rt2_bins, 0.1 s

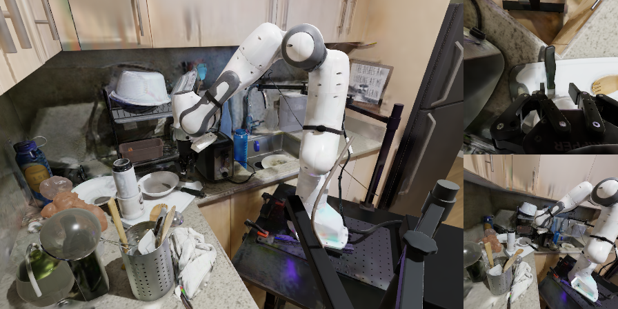R 494 76 275, 0 1 -100, -1 100 1, 48. Camera -67 775 818, 40 -79 -46, -89 -45 0

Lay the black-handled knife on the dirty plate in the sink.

0 128 128 117 128 128 130 116
